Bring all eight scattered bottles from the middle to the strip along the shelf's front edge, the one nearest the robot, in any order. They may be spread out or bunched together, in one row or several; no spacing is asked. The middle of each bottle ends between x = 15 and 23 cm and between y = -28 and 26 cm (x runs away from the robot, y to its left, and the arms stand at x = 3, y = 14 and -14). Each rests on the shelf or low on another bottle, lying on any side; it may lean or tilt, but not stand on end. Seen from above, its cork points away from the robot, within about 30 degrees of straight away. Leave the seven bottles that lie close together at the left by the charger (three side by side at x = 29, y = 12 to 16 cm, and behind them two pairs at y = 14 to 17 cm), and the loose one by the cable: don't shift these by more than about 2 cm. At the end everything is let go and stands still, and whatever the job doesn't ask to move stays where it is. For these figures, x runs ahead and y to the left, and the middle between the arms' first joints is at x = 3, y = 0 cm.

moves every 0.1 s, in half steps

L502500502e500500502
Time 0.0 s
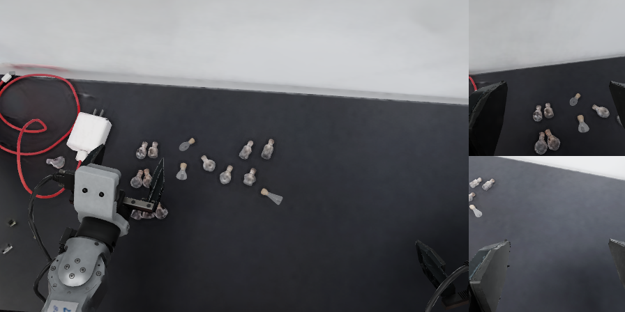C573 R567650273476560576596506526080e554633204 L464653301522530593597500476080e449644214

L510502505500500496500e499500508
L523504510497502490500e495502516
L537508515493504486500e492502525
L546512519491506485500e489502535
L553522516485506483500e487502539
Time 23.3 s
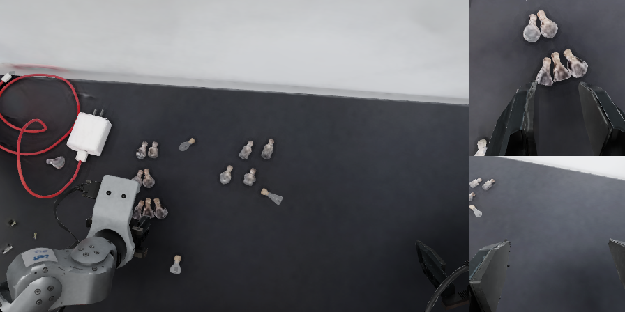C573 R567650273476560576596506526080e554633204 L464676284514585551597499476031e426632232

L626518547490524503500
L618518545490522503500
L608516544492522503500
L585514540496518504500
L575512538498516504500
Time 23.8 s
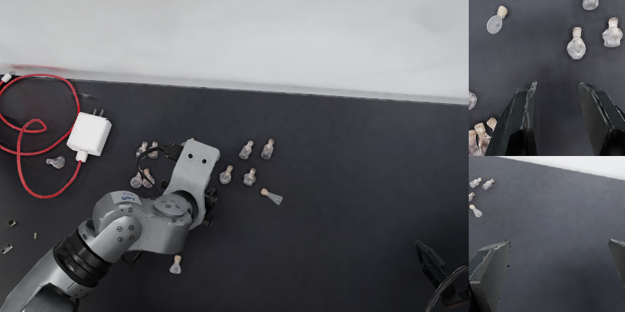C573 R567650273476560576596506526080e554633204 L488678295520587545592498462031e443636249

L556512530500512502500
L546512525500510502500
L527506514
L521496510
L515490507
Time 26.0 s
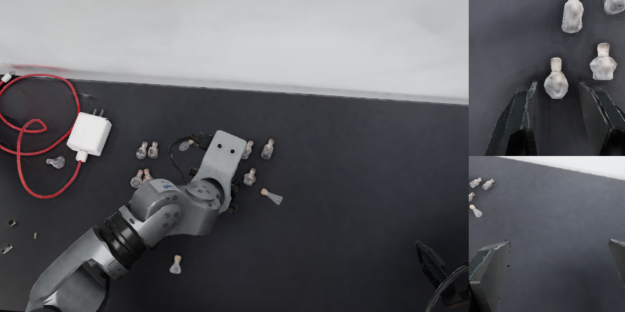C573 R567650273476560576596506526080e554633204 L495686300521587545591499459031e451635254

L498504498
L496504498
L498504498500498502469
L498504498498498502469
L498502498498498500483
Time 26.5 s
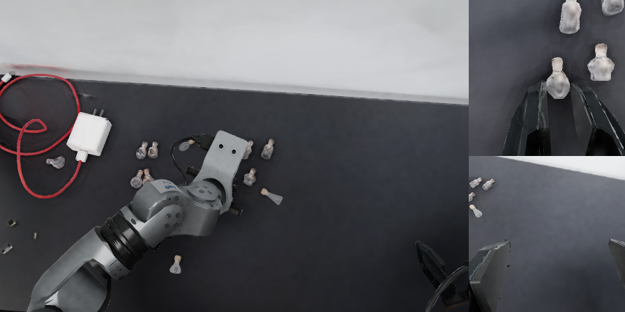C573 R567650273476560576596506526080e554633204 L496686300521587545591499459018e452635254

L496502498498498500483
L498502498498500500483
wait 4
L498484498
L498468498
L482454473500496500490
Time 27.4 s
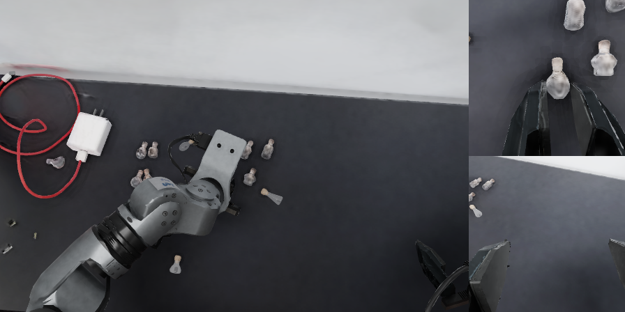C573 R567650273476560576596506526080e554633204 L494684299519588544591501459018e450635253

L468448452502492496490
L440456426504486496490
L427462413504482494490
L411470410506480494490
L405474417506480494490
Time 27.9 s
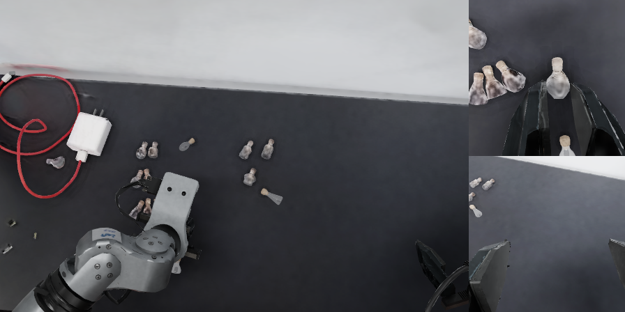C573 R567650273476560576596506526080e554633204 L476680281512589544596501472018e436638236

L396480430508480493490
L395486438508480493490
L398494456510482495490
L406498473512482497490
L425510488510486497490
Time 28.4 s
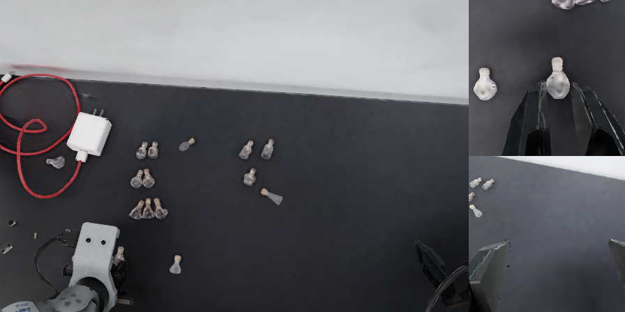C573 R567650273476560576596506526080e554633204 L453681266507589546599499486018e421627215

L439520495510490497490
L464528501506496500490
L478530502
L492520499
L500510494
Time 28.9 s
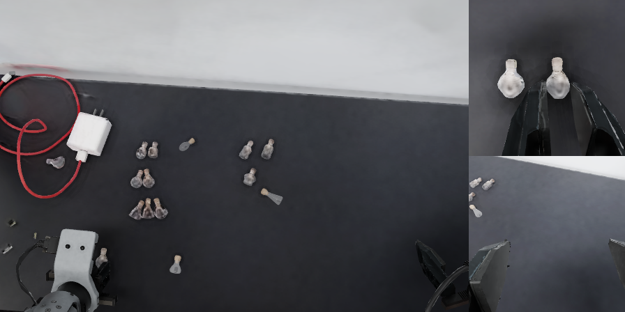C573 R567650273476560576596506526080e554633204 L447686266506587549599499489018e420625211

L500502494500500500514
L500498496500500500513
L500498496500500500510
L500500494
L500500494
L500500494
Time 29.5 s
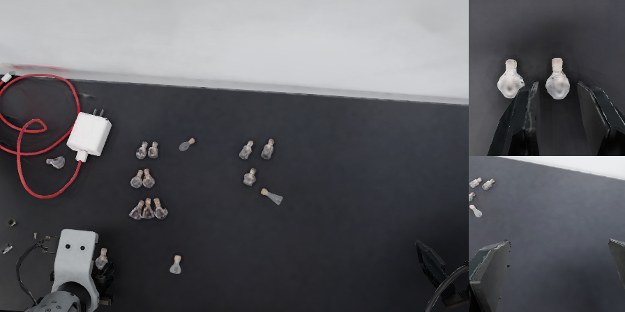C573 R567650273476560576596506526080e554633204 L447686266507587549599499489029e420625211

hold
hold
hold
hold
L500482502
L500464502
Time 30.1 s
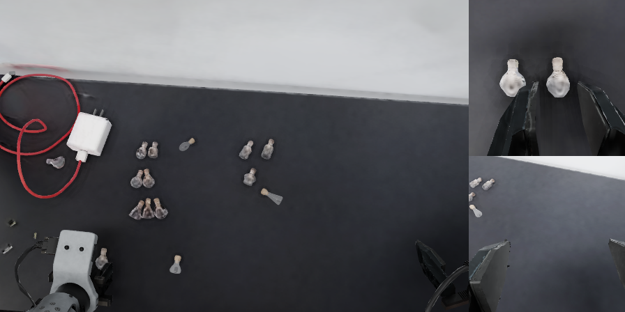C573 R567650273476560576596506526080e554633204 L446684266506587550599500488029e420625212

L520458529500514500500
L540460555500526498500
L561476586496544498500
L571492593492552499500
L573510597488558503500
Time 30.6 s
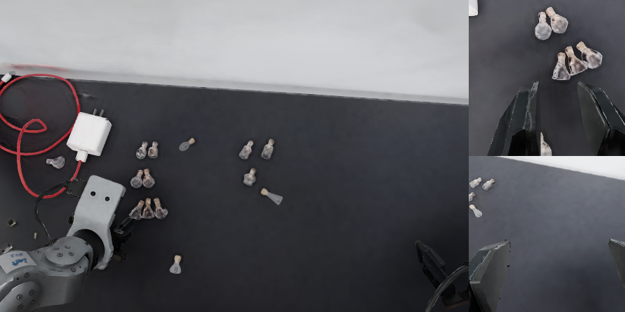C573 R567650273476560576596506526080e554633204 L459675285522584550592499461029e421626231

L571518597488558505500
L561524594488556507500
L553526590490552507500
L540526577492542507500
L534520574496536506500
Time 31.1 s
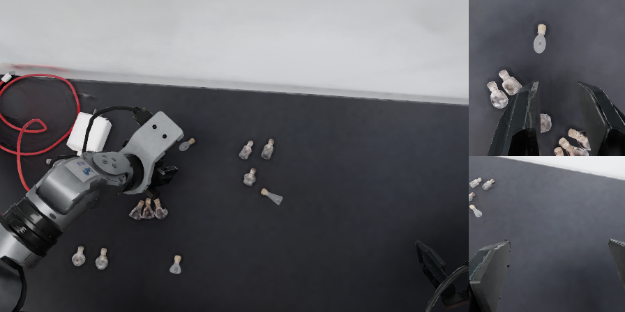C573 R567650273476560576596506526080e554633204 L474678305538586533569497428029e432623255

L522516558500526504500
L516514549502518504500
L504506532502510502500
L504494522
L501488518
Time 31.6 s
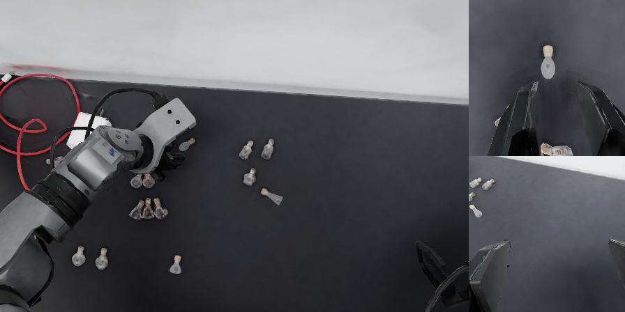C573 R567650273476560576596506526080e554633204 L476682310540588527561497421029e440622261

L505484518
L505484518506498500500
L505482518506500500500
L505486512
L505490508
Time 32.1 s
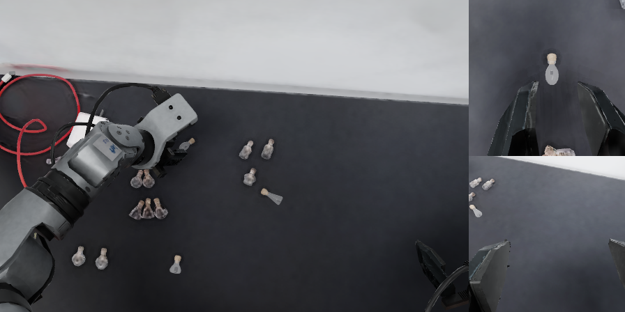C573 R567650273476560576596506526080e554633204 L476681312540587528561498420029e440621262

L500496504
hold
hold
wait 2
L502512504
L505524508
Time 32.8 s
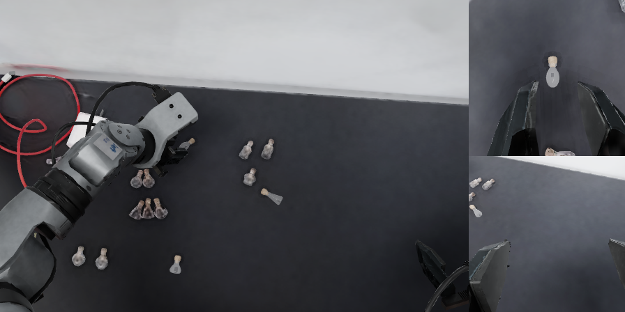C573 R567650273476560576596506526080e554633204 L477681312540587529561498421029e441622262

L503534508
L498536504
L496526502
L496518498
L494510496
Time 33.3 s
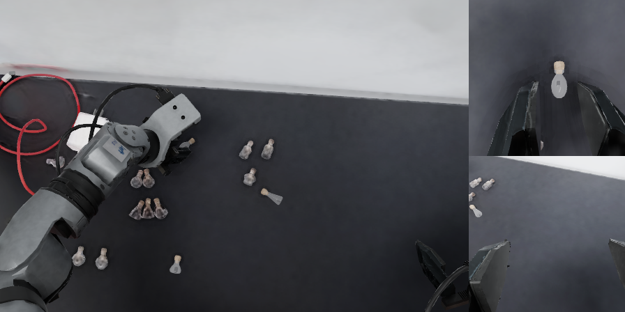C573 R567650273476560576596506526080e554633204 L477685314540586530562499421029e445623263

L498506494
L498506494
L498506494
L496506494
L498506496
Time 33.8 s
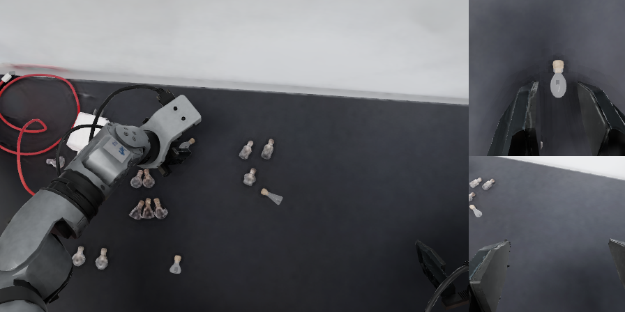C573 R567650273476560576596506526080e554633204 L477686313540587530561499421029e445623263

L498504496
hold
L500500500500500500471
L500500500500500500471
L500500500500500500484
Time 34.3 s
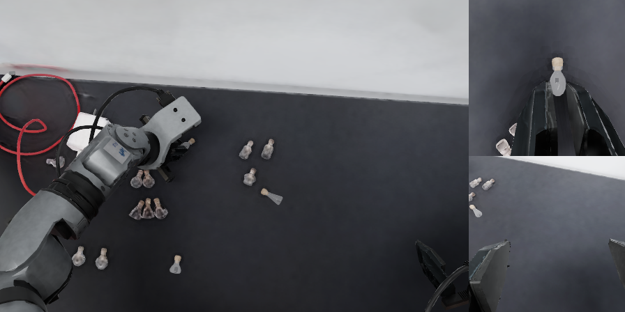C573 R567650273476560576596506526080e554633204 L477686313540587529561499421011e444624262

L500500500500500500490
L500500500500500500490
L500500500500500500490
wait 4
L500484500
L500468500
L508456471500488498490
L520450444500478496490
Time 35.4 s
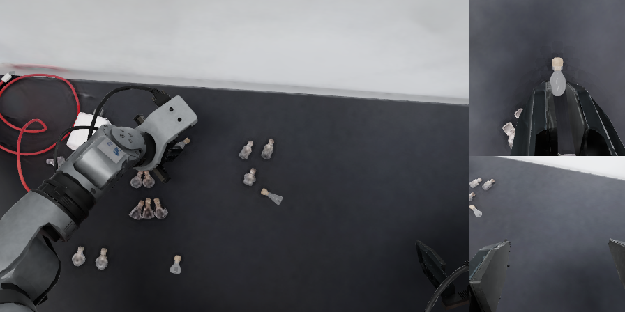C573 R567650273476560576596506526080e554633204 L476683311537588531564501423011e441624260

L525456402500462494490
L521464378500452494490
L500468372504444494490
L483464379508442495490
L452472393508440497490
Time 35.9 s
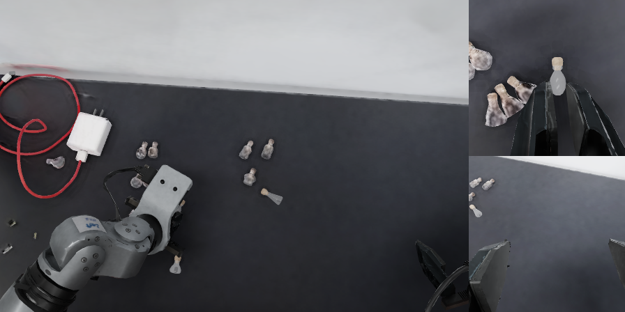C573 R567650273476560576596506526080e554633204 L475680282523588541589499454011e434637237

L436480399508440497490e471508360
L426492419508448497490e462480374
L433500433506454496490
L445512460506466496490
L454524473506474498490
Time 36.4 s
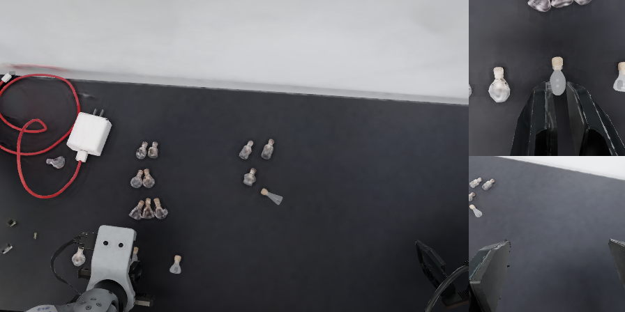C573 R567650273476560576596506526080e554633204 L460681266507588547599499486011e429635212

L475528488504488500490
L489532491
L501522490
L505514488
L505504488498500498514
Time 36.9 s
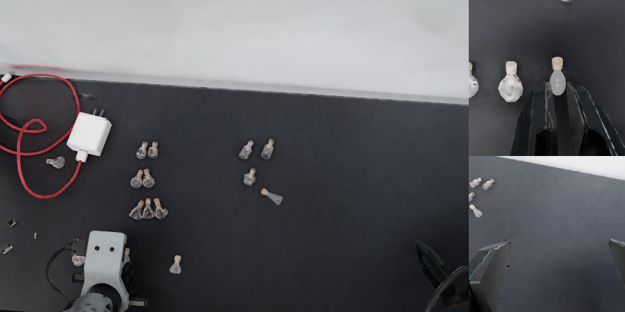C573 R567650273476560576596506526080e554633204 L456686266504586550600500492011e429634209

L505502488498500498514
L507502487498500498511
L507502485
L507504485
L507504485
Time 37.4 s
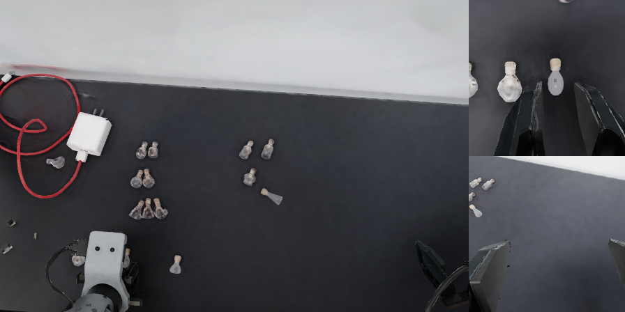C573 R567650273476560576596506526080e554633204 L456686266504586550600500492024e429634209

L505502490
L504502494
L502500496
hold
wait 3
L500484500
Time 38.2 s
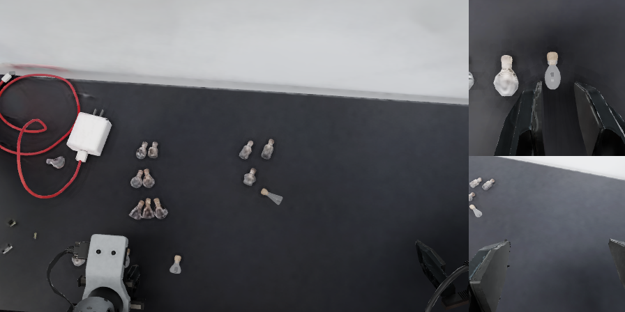C573 R567650273476560576596506526080e554633204 L457685265504587550600500492024e429634209

L500468500
L522460520498506498500
L543460543498512498500
L571472567498520498500
L586486574494522500500
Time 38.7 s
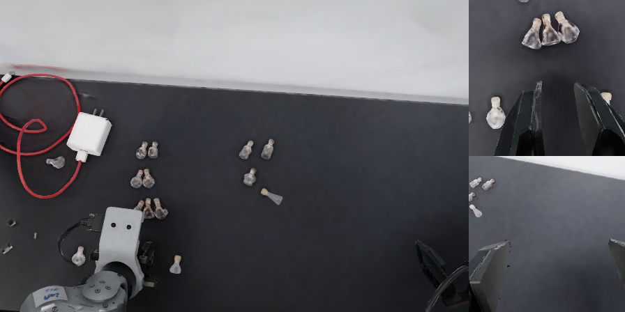C573 R567650273476560576596506526080e554633204 L465677275509585552599499485024e433638220

L594500579492526501500
L598508581492528501500
L595514583492528503505
L595514587494526504505
L583516586496522506500
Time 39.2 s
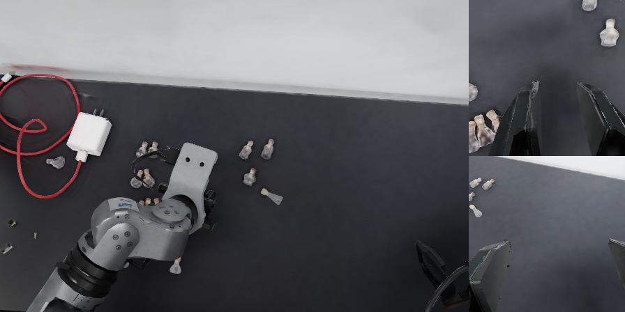C573 R567650273476560576596506526080e554633204 L488676295520586547593498464028e447639246

L574516581496520506500
L561514570498516504500
L551512562500514504500
L538512549500510502500
L527510542502508502500
